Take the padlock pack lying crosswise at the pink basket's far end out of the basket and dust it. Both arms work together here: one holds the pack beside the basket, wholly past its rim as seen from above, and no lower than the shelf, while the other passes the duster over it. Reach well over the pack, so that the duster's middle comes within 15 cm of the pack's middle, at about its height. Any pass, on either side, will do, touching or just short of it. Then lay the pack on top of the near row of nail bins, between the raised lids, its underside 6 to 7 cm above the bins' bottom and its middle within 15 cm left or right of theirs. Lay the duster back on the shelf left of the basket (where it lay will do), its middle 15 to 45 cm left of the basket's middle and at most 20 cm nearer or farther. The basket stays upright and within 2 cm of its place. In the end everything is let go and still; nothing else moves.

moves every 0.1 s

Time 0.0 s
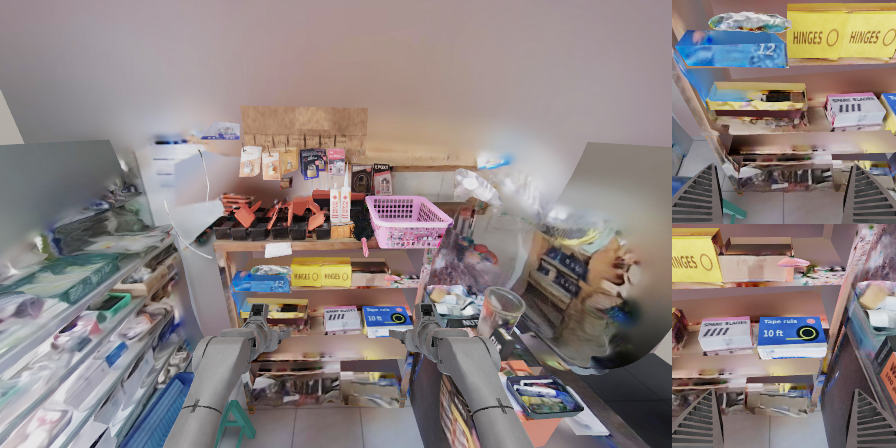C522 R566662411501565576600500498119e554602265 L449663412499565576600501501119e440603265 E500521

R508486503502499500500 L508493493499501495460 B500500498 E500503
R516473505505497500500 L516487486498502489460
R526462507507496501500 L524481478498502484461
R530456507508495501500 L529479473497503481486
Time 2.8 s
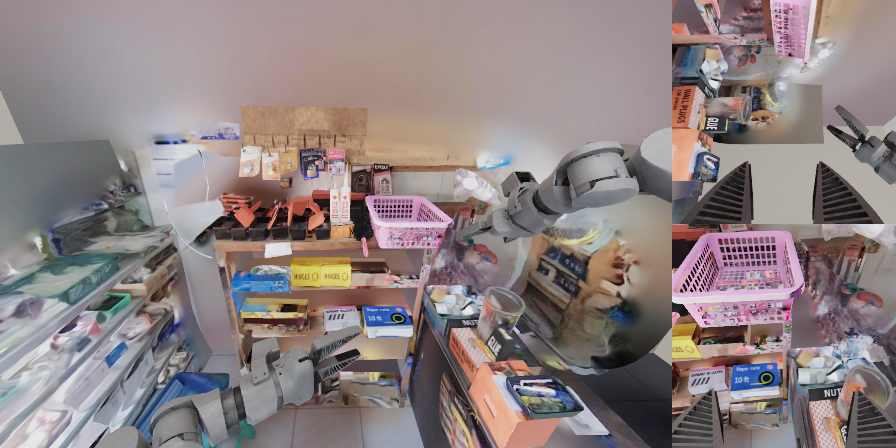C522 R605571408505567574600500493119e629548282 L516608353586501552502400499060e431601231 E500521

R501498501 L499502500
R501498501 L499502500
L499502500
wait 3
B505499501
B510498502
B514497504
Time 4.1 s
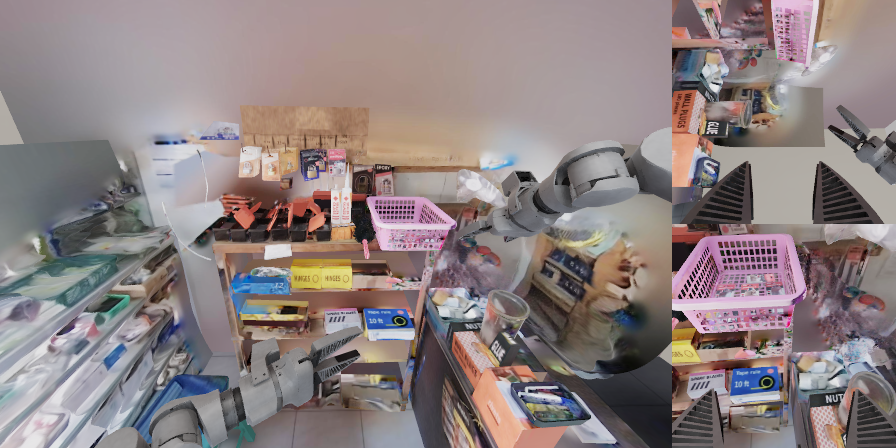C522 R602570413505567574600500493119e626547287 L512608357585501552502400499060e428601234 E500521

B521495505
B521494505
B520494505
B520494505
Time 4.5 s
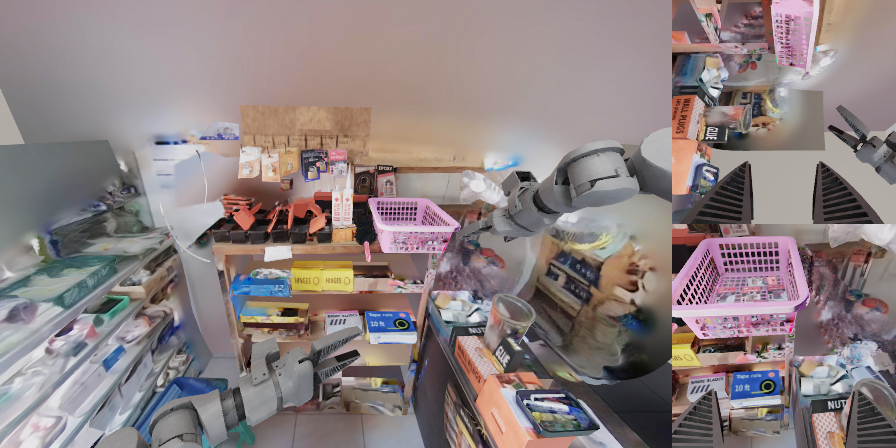C523 R602576411505567574600500494119e627554286 L513614355585501553502400499060e430607232 E500521

B520494504
B521495504
B521495504
B521495505
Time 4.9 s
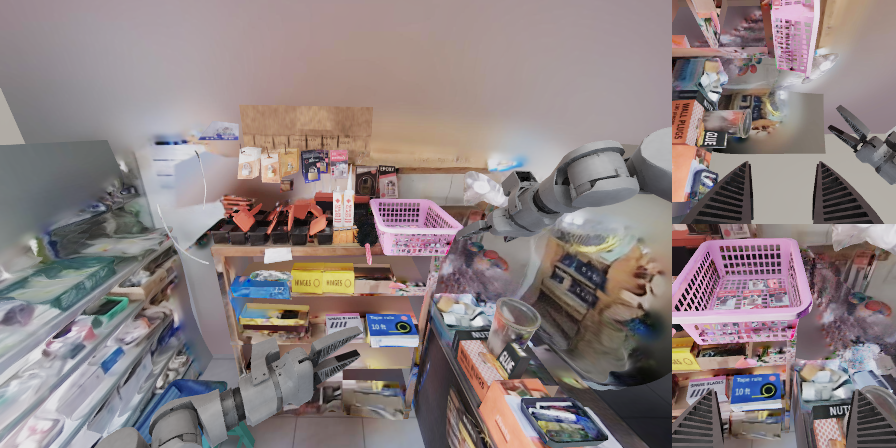C522 R602572406506567574600500492119e625549279 L512610351586501551502400499060e427603229 E500521

B521495505
B521494505
B521494504
B521494504
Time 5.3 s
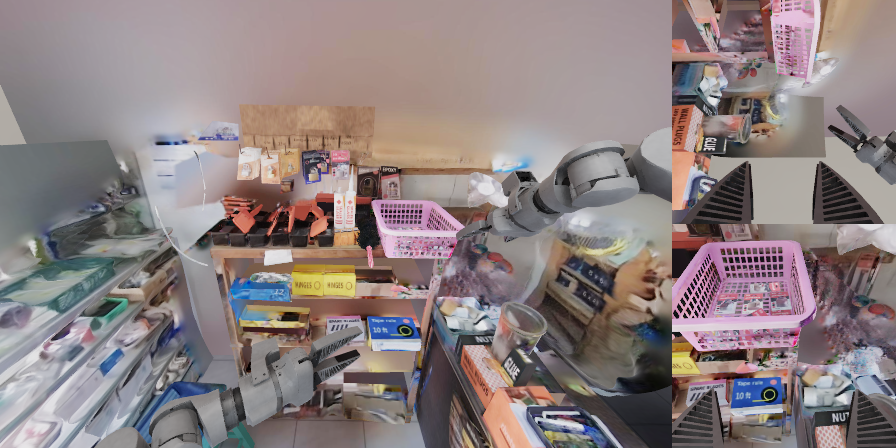C522 R600571407505567574600500493119e624548282 L511608352585501552502400499060e427601229 E500521

B521494504
B520495505
B520495505
B520495505
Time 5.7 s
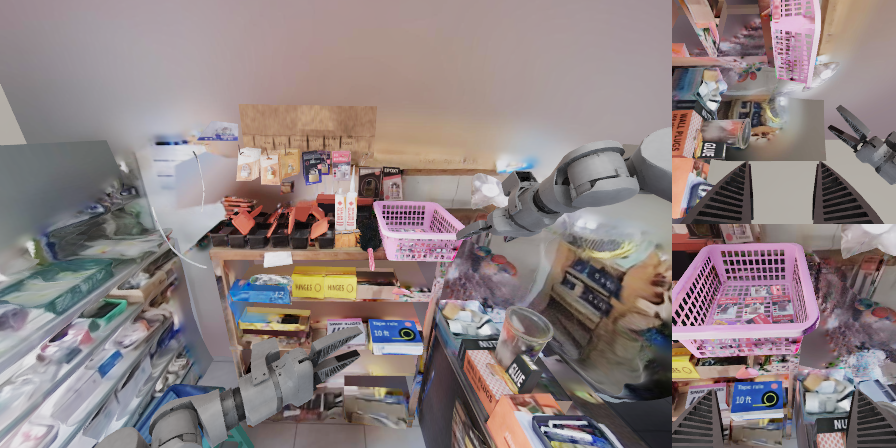C521 R608570406505567574600500493119e632547280 L518608351585501552502400499060e434600228 E500522

B520494505
B521494504
B521494504
B521494504
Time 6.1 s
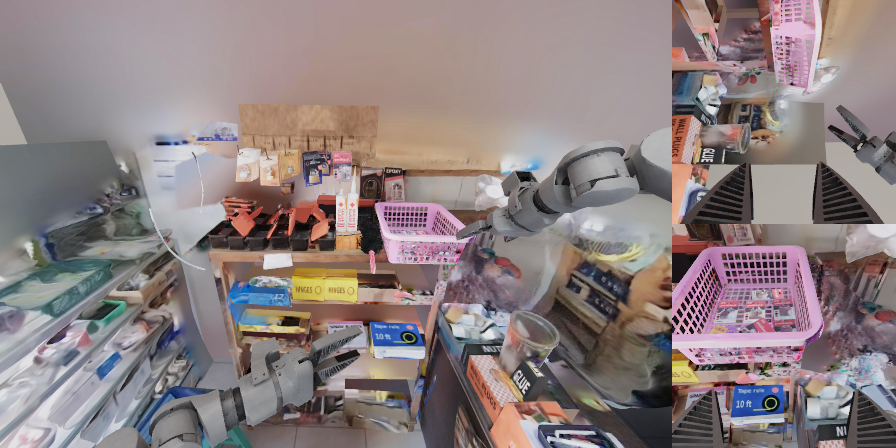C522 R603575409504567574600500494119e629552283 L514613352585501553502400499060e431605229 E500522

B521495505
B521495505
B521495505
B521494504
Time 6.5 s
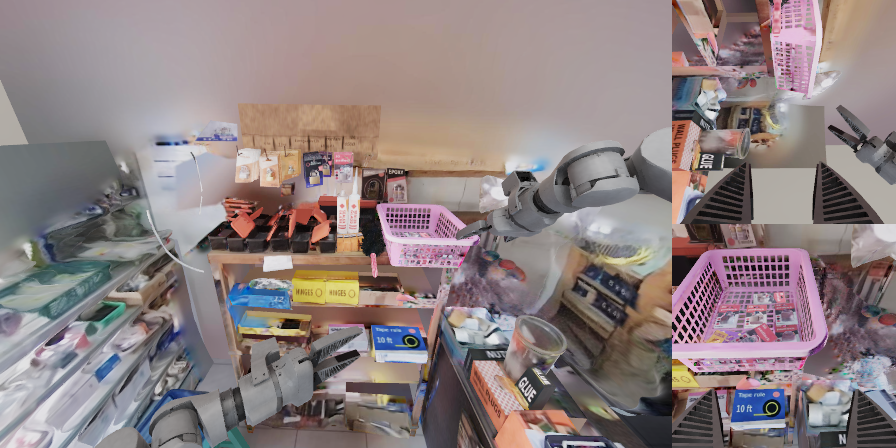C522 R603575409505567574600500493119e627552283 L514613353585501552502400499060e429605231 E500522

B521494504
B520494504
B520494505
B520495505
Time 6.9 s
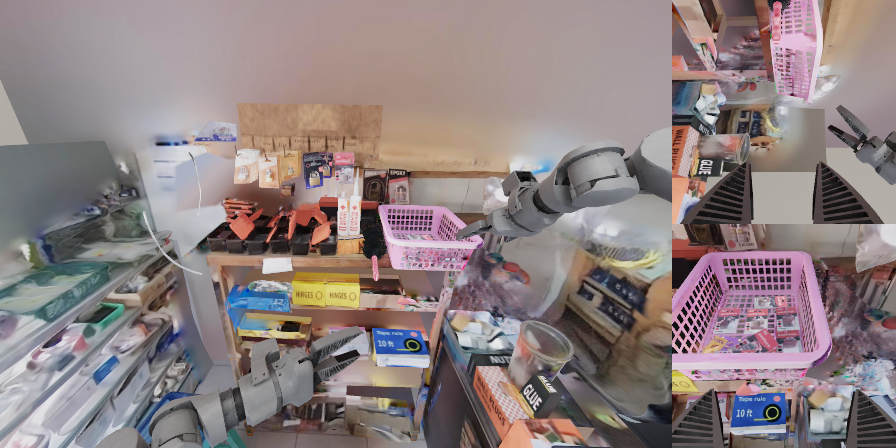C522 R605578407505567574600500493119e630555281 L516616351585501553502400499060e432609228 E500522

B520495505
B521495505
B521495504
B521494504
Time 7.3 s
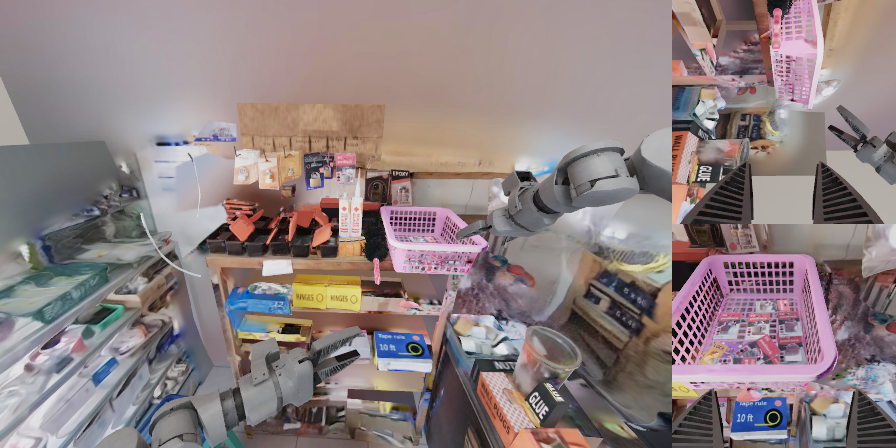C522 R602575408506567574600500492119e625552282 L512613353586501552502400499060e427606231 E500522

B521494504
B521494505
B521494505
B521494505
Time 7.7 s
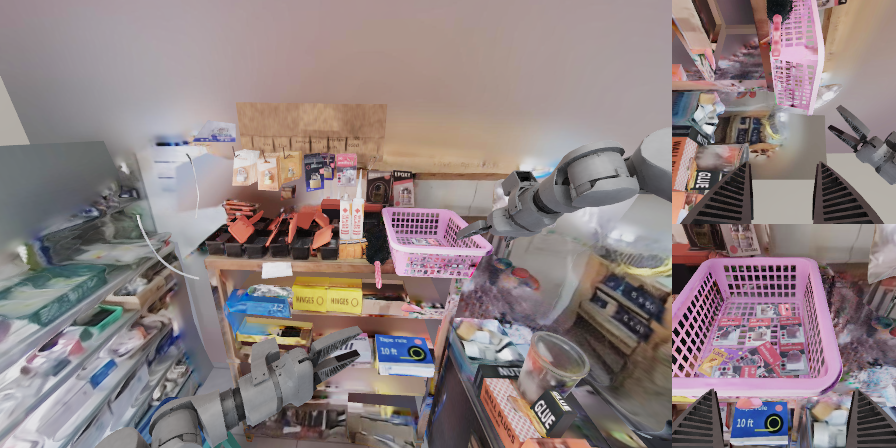C522 R602574412504567574600500495119e629551286 L514612355584501554502400499060e432604230 E500522

B520495505
B520495504
B520495504
B520494504
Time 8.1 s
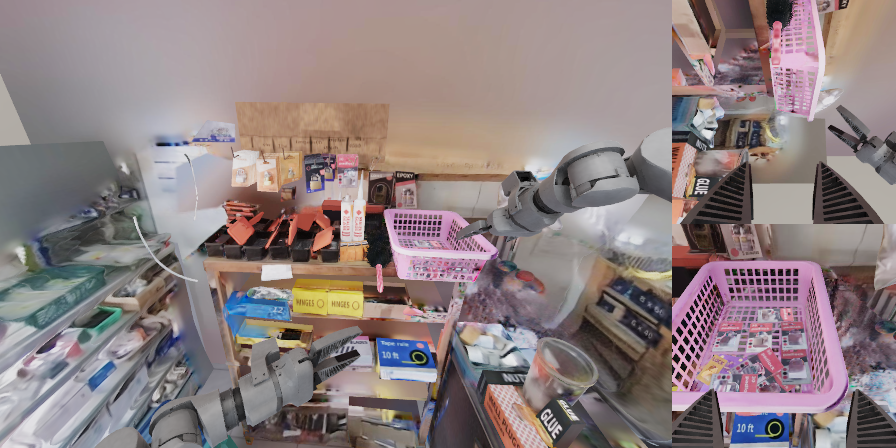C522 R602574409504567574600500494119e627552283 L513612352585501553502400499060e430605229 E500522

B521494504
B521494505
B521494505
B521494505
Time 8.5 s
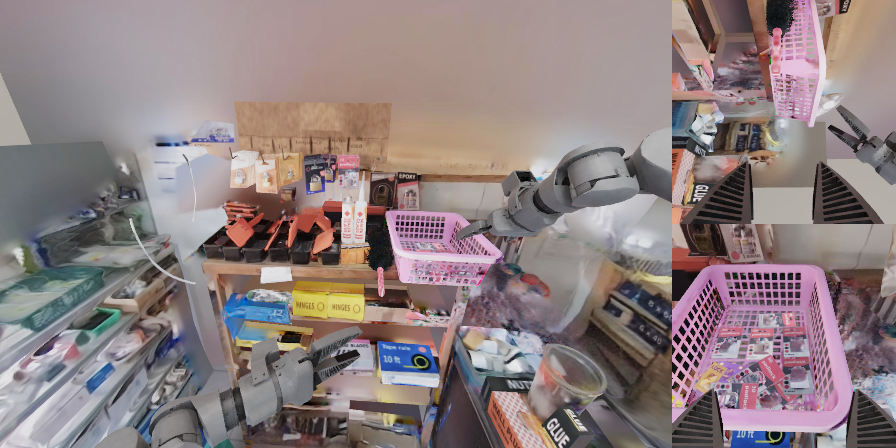C522 R607578408505567574600500493119e631555282 L517616353585501552502400499060e433609230 E500522

B521495504
B520495504
B520495505
B520494505
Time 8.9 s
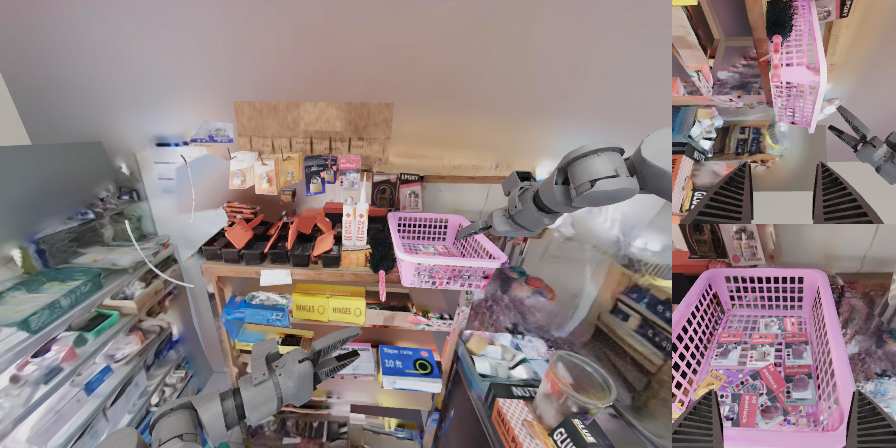C523 R604577410504567574600500494119e630554284 L515615353584501554502400499060e433607229 E500522

B520494505
B521494504
B521494504
B521495504
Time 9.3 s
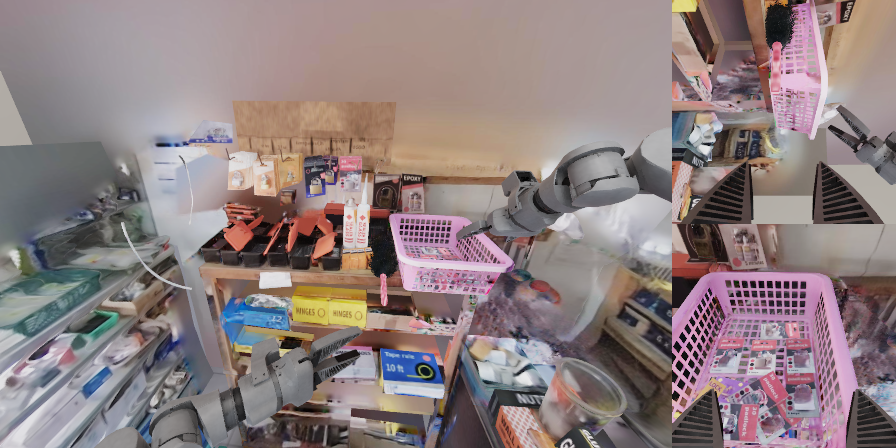C522 R603573409505567574600500494119e628550283 L513611353585501553502400499060e431604229 E500522

B521495505
B520495505
B520494505
B520494505
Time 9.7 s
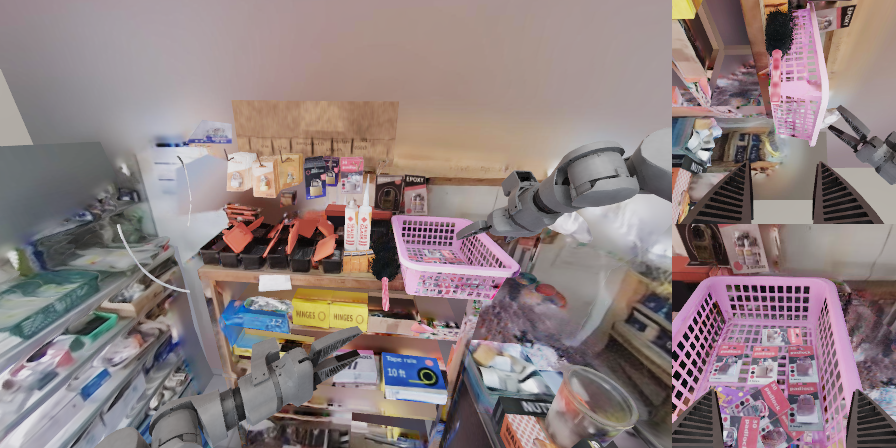C522 R605572414505567574600500493119e629549288 L515609358585501552502400499060e431602236 E500522

B520494504
B521494504
B521494504
B521494504
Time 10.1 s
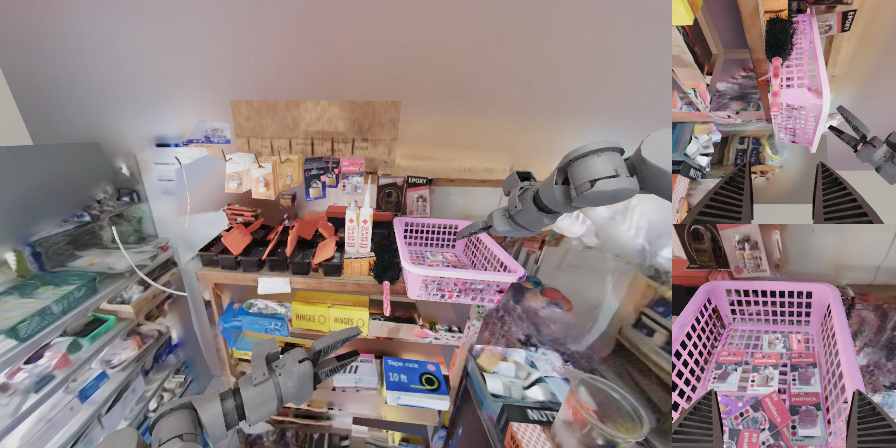C522 R604575407506567574600500492119e627552281 L514613352585501552502400499060e430605230 E500522

B521495505
B520495505
B520495505
B520494505
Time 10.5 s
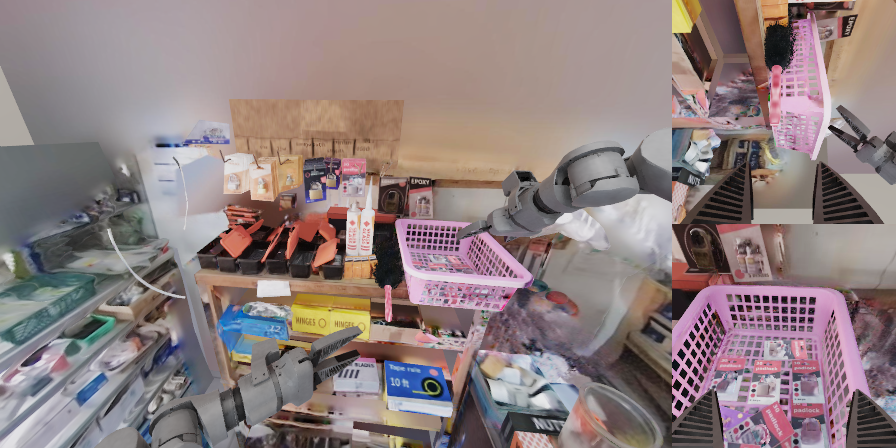C522 R607574410506567574600500492119e630551284 L517612355585501552502400499060e432605233 E500522

B520494504
B521494504
B521494504
B521494505
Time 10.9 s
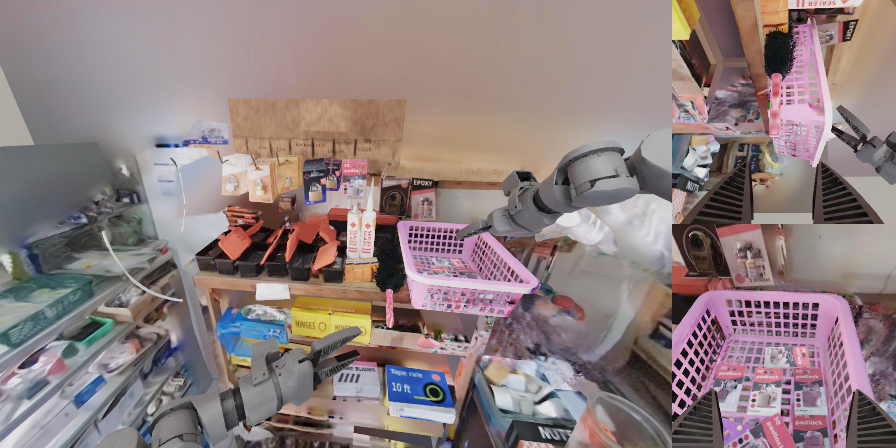C522 R602574408505567574600500493119e627552282 L513612352585501553502400499060e429605229 E500522

B521495505
B520495505
B520495504
B520494504
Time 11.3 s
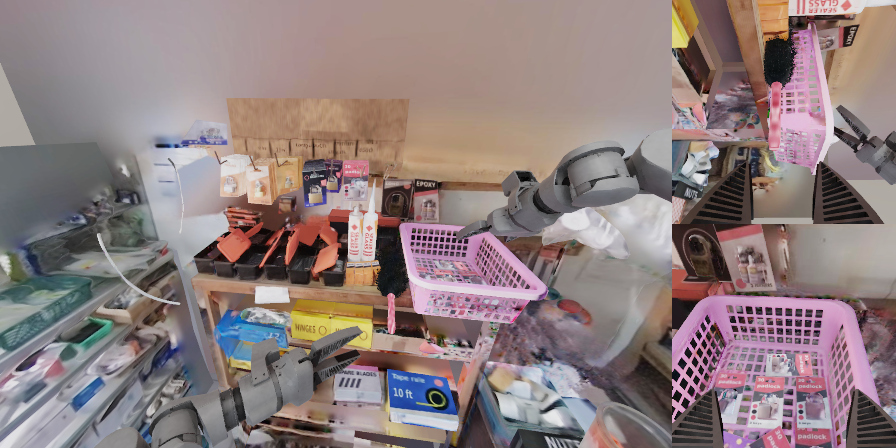C522 R603575408506567574600500492119e626552282 L513613354586501551502400499060e427605232 E500522

B520494504
B521494505
B521494505
B521495505
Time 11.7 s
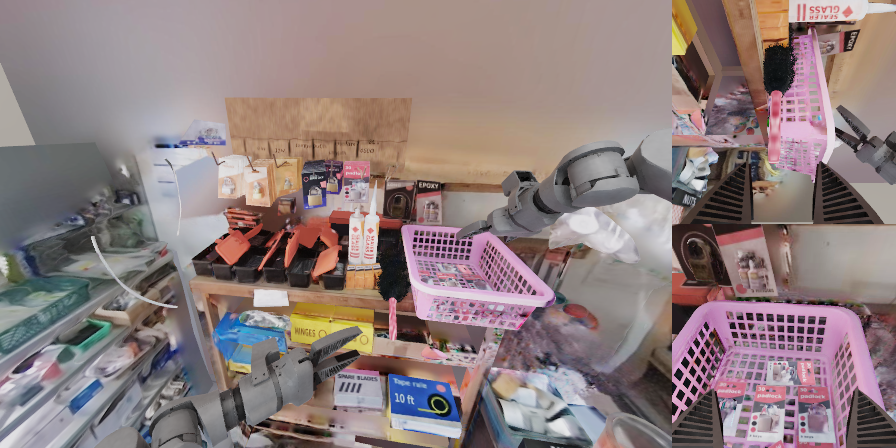C522 R604574408505567574600500493119e629551283 L515612352585501553502400499060e431604229 E500522

B521495504
B520495504
B520495504
B520495505
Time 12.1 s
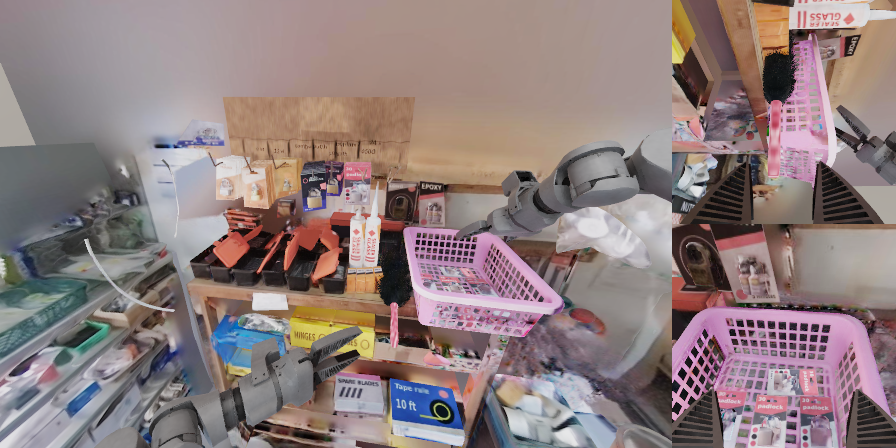C522 R608575406506567574600500492119e631552280 L518613351586501552502400499060e433605229 E500522

B520494505
B521494505
B521494505
B521494504
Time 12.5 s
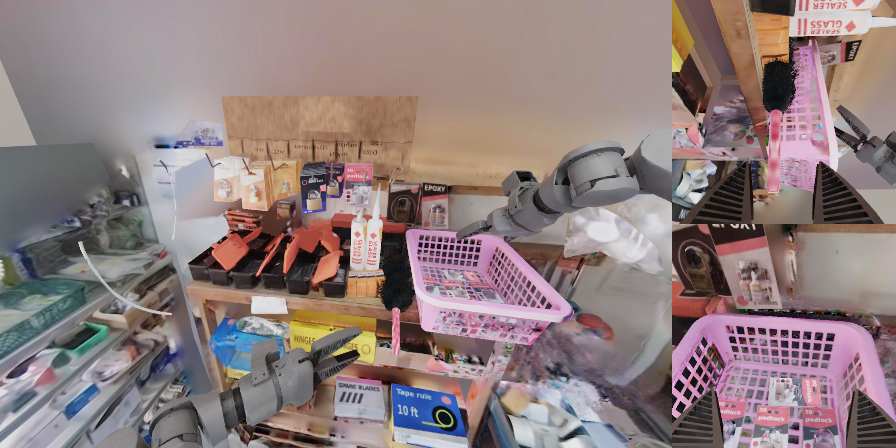C522 R604574410505567574600500493119e628551284 L514612354585501552502400499060e430604232 E500522

B516496503
B511497502
B506498501
hold
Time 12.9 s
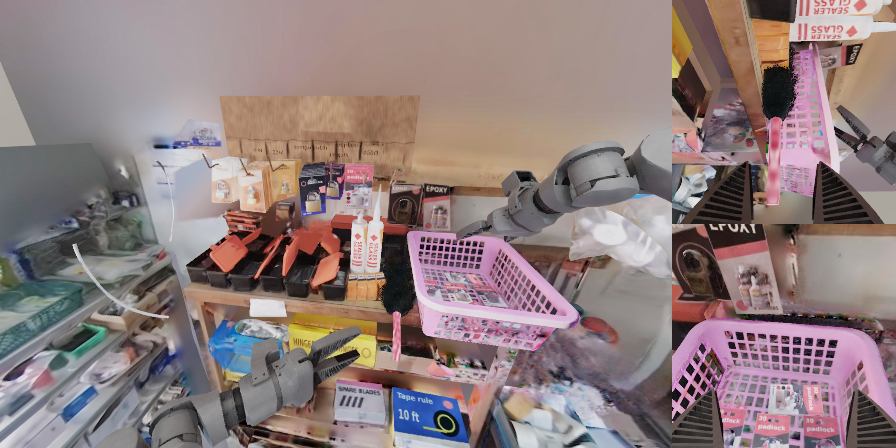C522 R602574407505567574600500493119e626551281 L512612352585501552502400499060e428604229 E500522

hold
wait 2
R502511507498500500500 L506501504
R503522514496500500500 L512502507
R501532520494500500500 L519501511e493500511
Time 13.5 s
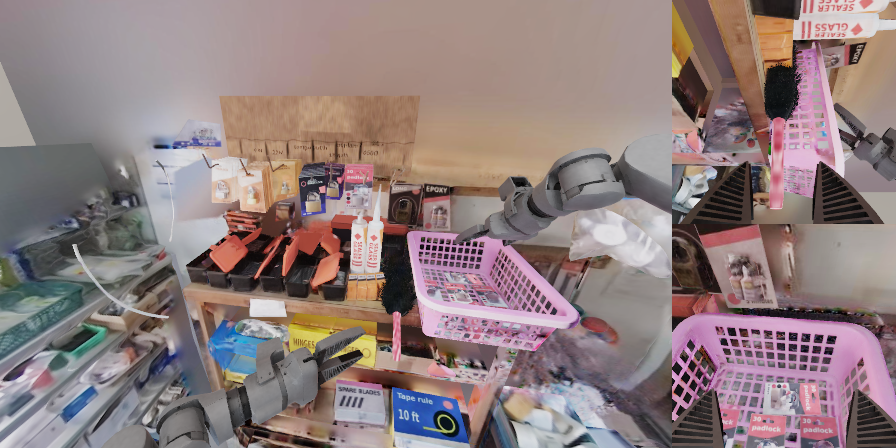C522 R604580411507570572600499491119e623553286 L516613353585501552502400499060e429605231 E500522

R501535525494500501500e486502524 L521501513e491500514
R500537527494499501500e486498524 L519505514
R505529528495500501500 L521504514
R502533527494500501500 L522502514
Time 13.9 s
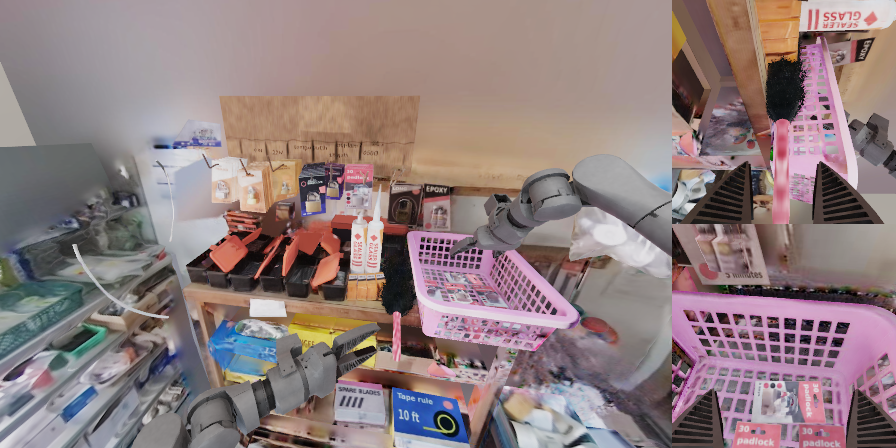C522 R607596422507576565600499491119e617554296 L524615358585502552503400500060e429606236 E500522

R500537526493500501500 L522501515e504503519
R498533523494500501500 L520500513e503502518
R498527520495499502500e481489523 L515502512500501500500
R498519515496499501500e487488517 L512500508
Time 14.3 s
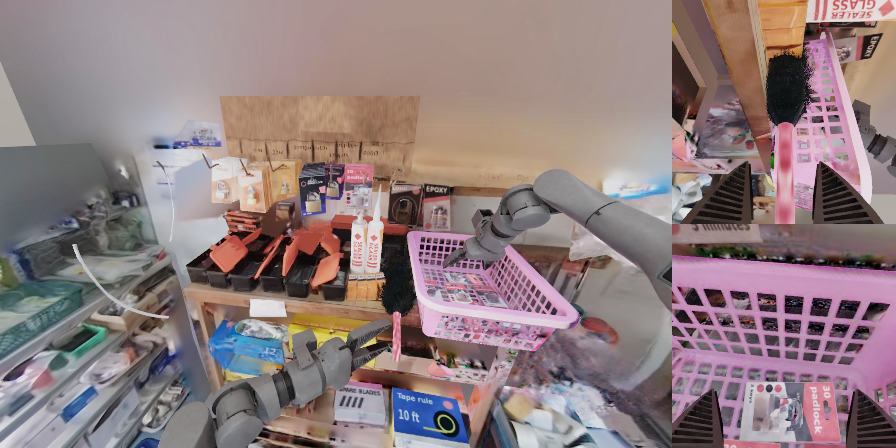C522 R608611429505582558600499492119e608554305 L531616362586502552502400500060e431607241 E500522

R502505514 L510499506
R498501508 L506499504
R498502502 L503498502
L501498501
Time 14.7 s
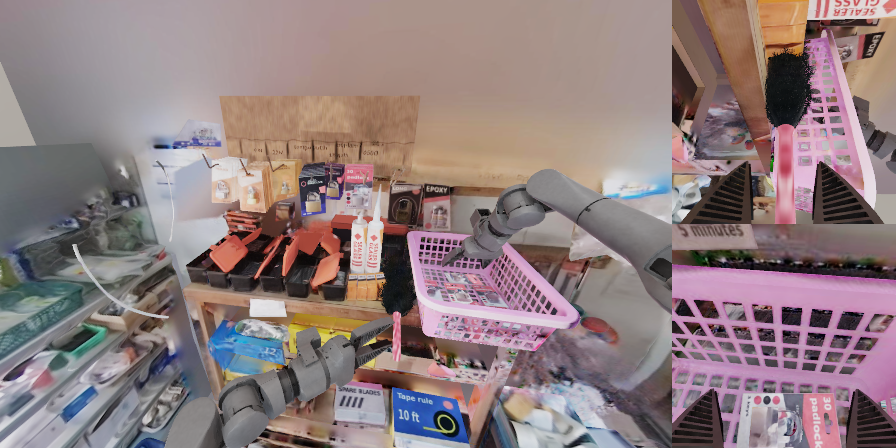C522 R608612432506581558600500491119e606552308 L533616364586502552502400500060e432607243 E500522

L501499500
L502499500
L502499500
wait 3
R499501502499500500460
R499503503499500500460
R498503503499500501460
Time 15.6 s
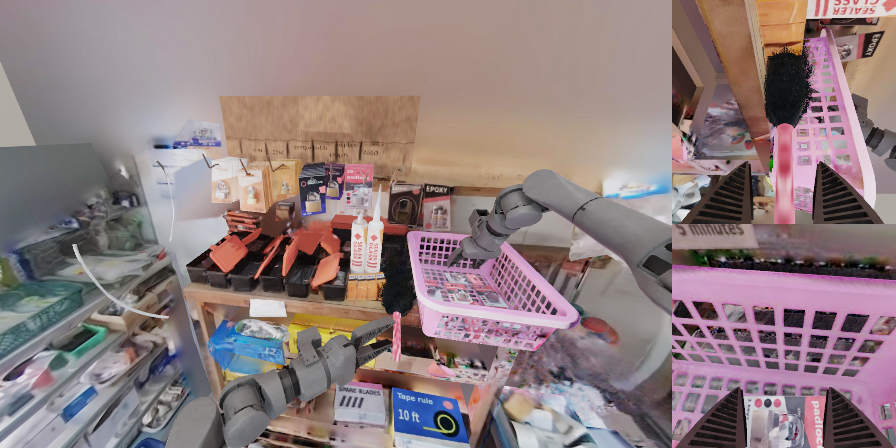C522 R608613433505582557600500491070e605551309 L533616364586501551502400500060e432607243 E500522

R498503502499500501462
R498502503500500500472
R498503503500500500494e502496500
R499504503e502495500
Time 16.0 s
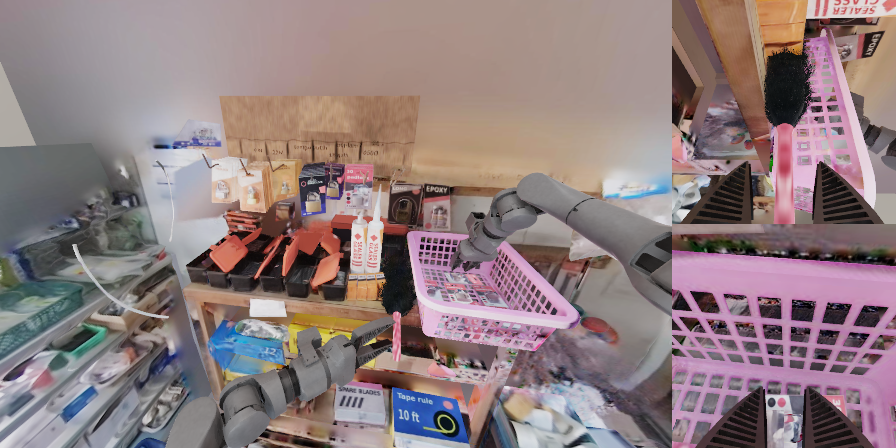C522 R607615434505583556600499491035e604551310 L534616364586501551502400500060e432607243 E500522

R501496505
R500499504
R498503503
R499504503
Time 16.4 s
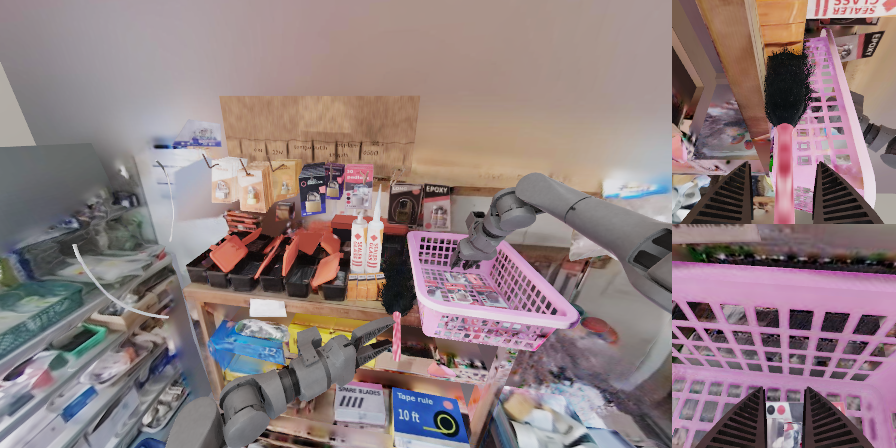C522 R607615435505582557600500491035e604550311 L534616364586501551502400500060e432607243 E500522

R499503503
R499503502
R499504501
R500505500
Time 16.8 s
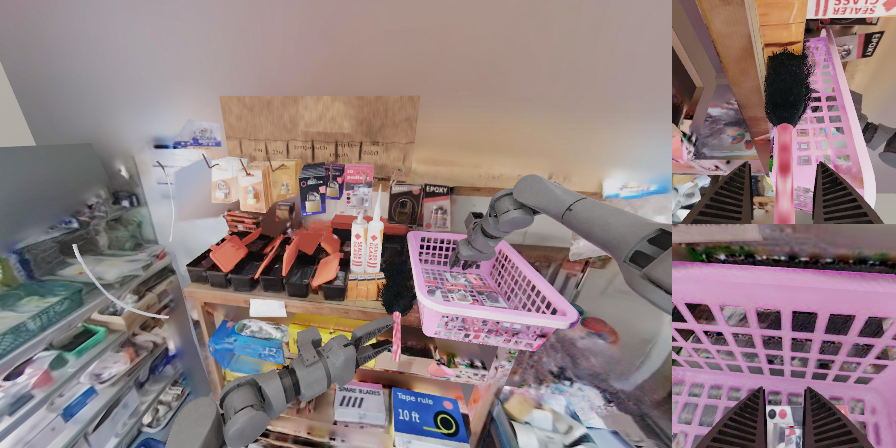C522 R607616436505582557600500491035e603550311 L534616364586501551502400500060e432607243 E500522

R500506499
R500505499
R500505499e503497499
R500505499e504497499
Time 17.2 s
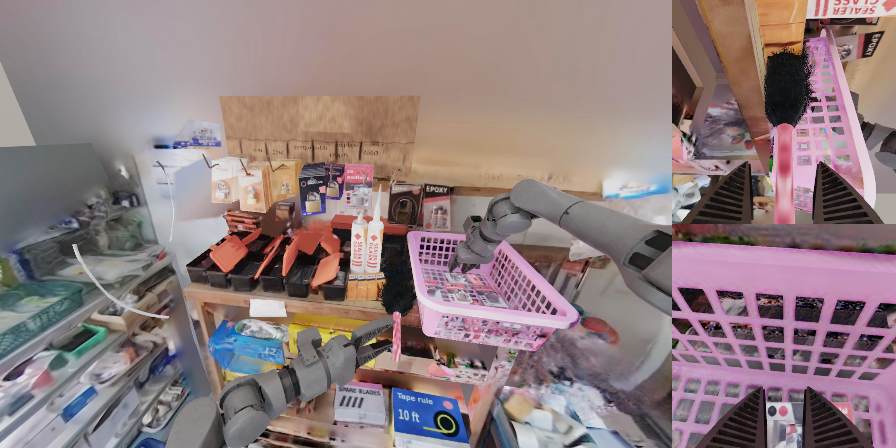C522 R607619436505582557600500491035e603551311 L534616364586501551502400500060e432607243 E500522

R500500500
R500500500
hold
hold
R500500495
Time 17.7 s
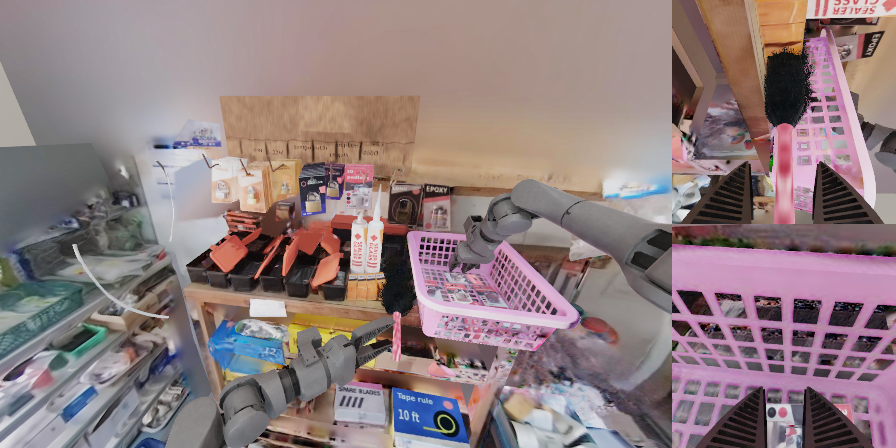C522 R607619436505582557600500491035e604550310 L534616364586501551502400500060e432607243 E500522

R500500491
R500501489
R500502488
R500502488
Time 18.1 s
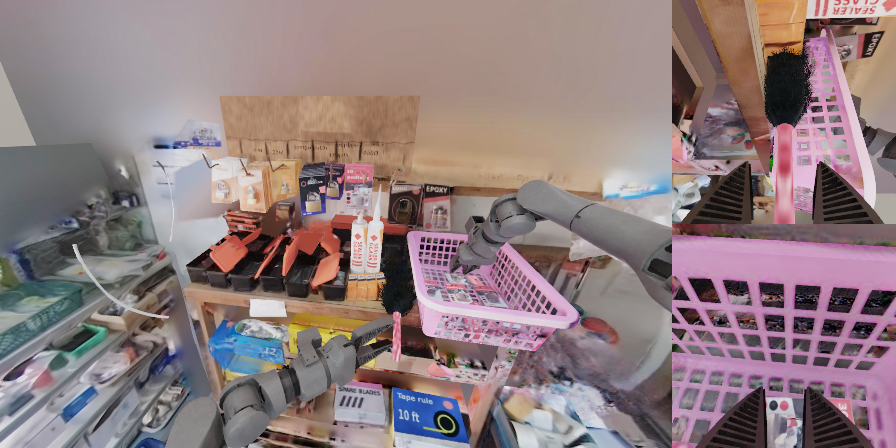C522 R606618433505582557600500491035e608551307 L534616364586501551502400500060e432607243 E500522

R501502487
R501503487
R501503487
R500500491
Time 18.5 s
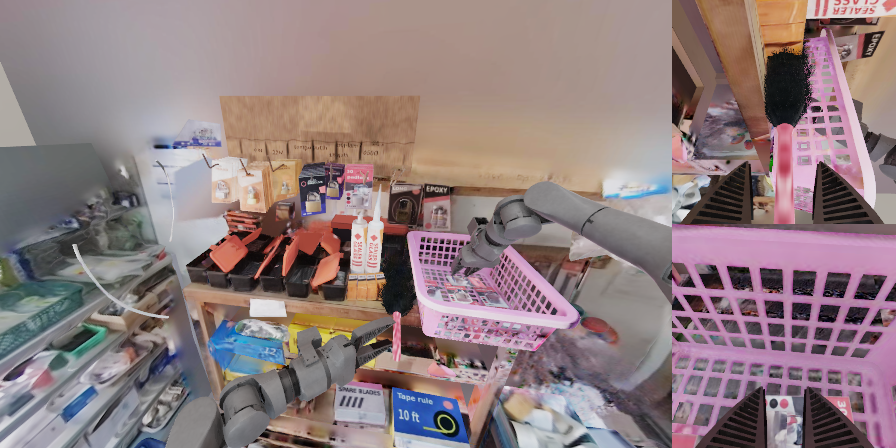C522 R606617429505582558600500491035e611552304 L534616364586501551502400500060e432607243 E500522

R501496495
R500491497
R500486498
R501489499
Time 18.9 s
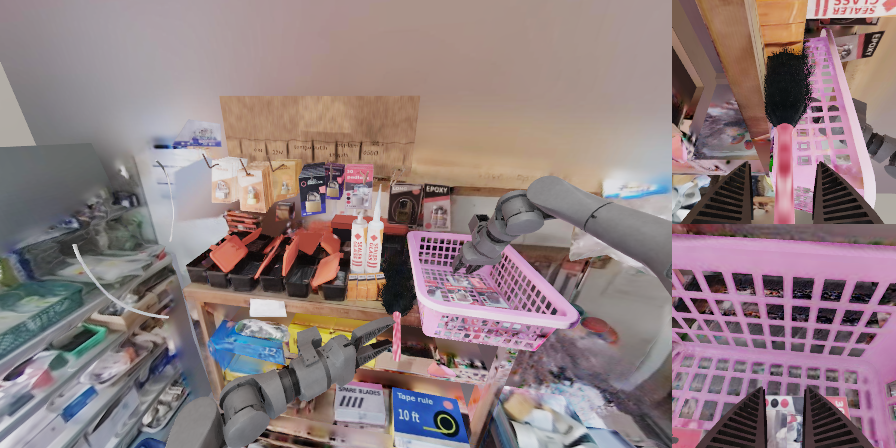C522 R606615428505582557600500491035e611551304 L534616364586501551502400500060e432607243 E500522

R501495499
R500498499
R500498499
R500498499
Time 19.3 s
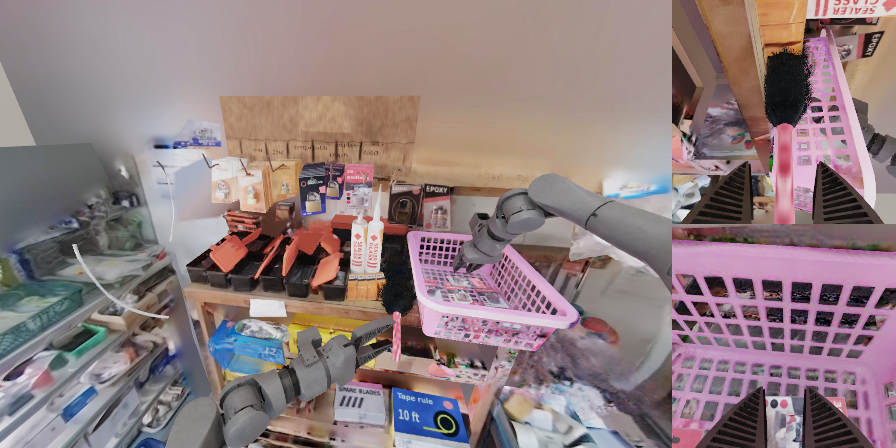C522 R606614428505582557600500491035e611551304 L534616364586501551502400500060e432607243 E500522

hold
hold
hold
R502501497497500500540 L504500503
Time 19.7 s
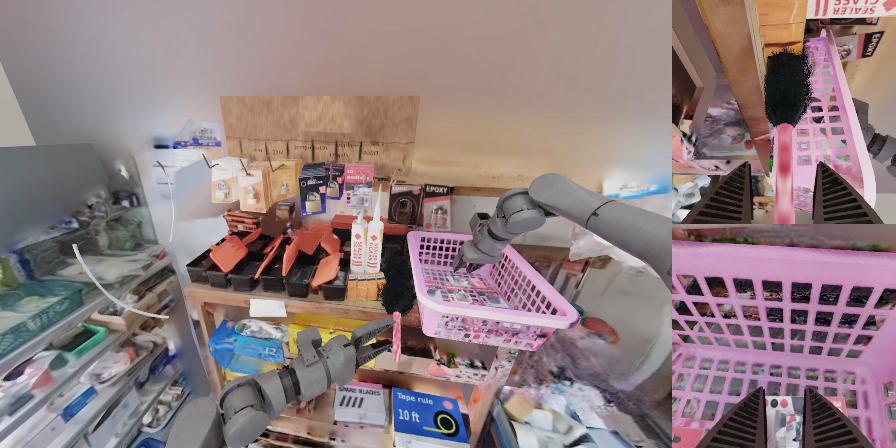C522 R607614428505583556600500491044e610550305 L534616364586501551502400500060e432607244 E500522

R503501494494500500540 L508500505
R501502493491499500540 L511499508
R502501492489499501540 L513499510
R501499494490499501532 L512500509
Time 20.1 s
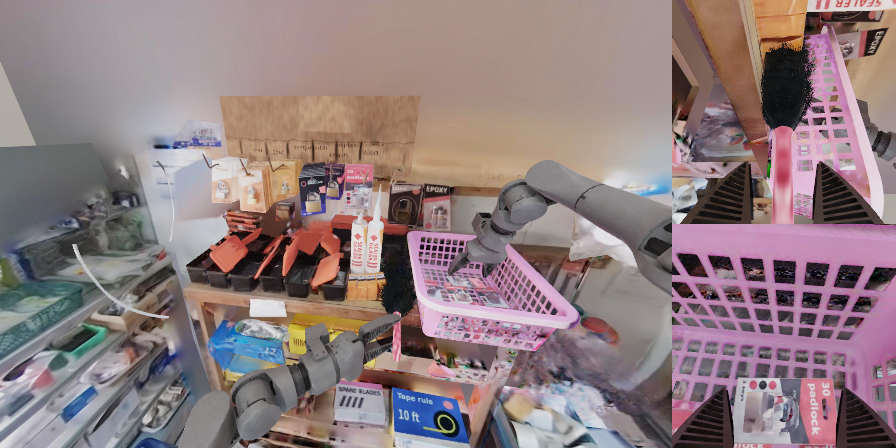C522 R609615424504589544600500491105e604544312 L539616366586501551502400500060e434608247 E500522

R499497496492499500515 L511500508500500501500
R498497498494499500505e483478515 L508500506
R498497499496500500500e488482510 L505500505
R499488507 L502501502
